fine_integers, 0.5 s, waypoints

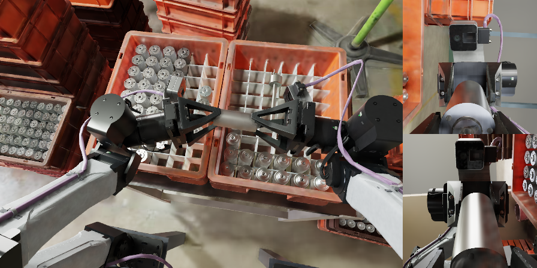R 285 -47 232, 5 100 0, -6 0 -100, 43. L 286 36 230, 33 -94 -2, 6 0 100, 33. Camera 94 -15 666, 33 15 -93, 17 -98 -10
28490,-4681,23211,-15717,810,77,4262,28593,3638,23046,15640,3100,2185,3338

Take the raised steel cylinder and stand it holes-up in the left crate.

28327,-4695,22717,-15732,1063,340,6758,28755,3870,24646,15401,2789,2611,1796
